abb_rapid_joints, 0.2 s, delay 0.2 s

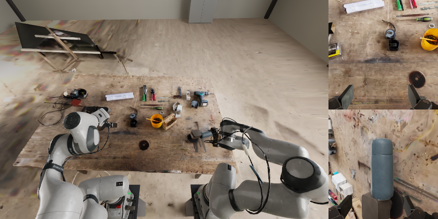R joints 66 -42 -87 -161 67 188 -22, 424 -385 115, 56 33 -75, -77 -11 -63, 89. L joints 7 -64 4 -162 -1 126 12, 349 358 405, 49 1 -87, -3 -100 -3, 89. Camera -117 -15 1149, 63 1 -78, 0 -100 -1
T_ROB_R: MoveAbsJ [65.7,-42.2,-86.9,-161.4,67.1,188.0,-21.8], vmax, fine, tool0;
T_ROB_R: g_MoveTo 89.2;
T_ROB_L: MoveAbsJ [7.2,-64.0,3.5,-161.9,-1.1,126.4,11.7], vmax, fine, tool0;
T_ROB_L: g_MoveTo 89.2;

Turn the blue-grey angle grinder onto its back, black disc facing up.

T_ROB_R: MoveAbsJ [76.3,-63.6,-98.9,-157.9,58.3,204.3,-25.9], vmax, fine, tool0;
T_ROB_R: g_MoveTo 83.8;
